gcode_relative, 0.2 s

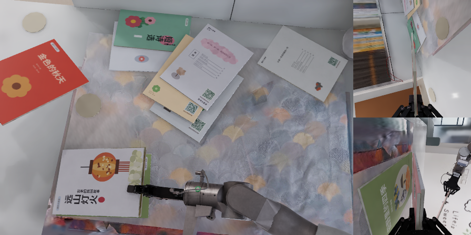R 279 139 74, 4 95 -29, -2 30 96, 10. L 441 493 164, 74 -60 -29, -21 21 -96, 5. Camera 163 19 962, 33 3 -94, 10 -99 0

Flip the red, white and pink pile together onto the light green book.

T1 G91 G1 X-0.4 Y0.2 Z0.2 A-0.2 B-0.1 C0.0 S0.0
T2 G91 G1 X0.3 Y-0.3 Z0.1 A0.0 B0.0 C0.0 S0.0
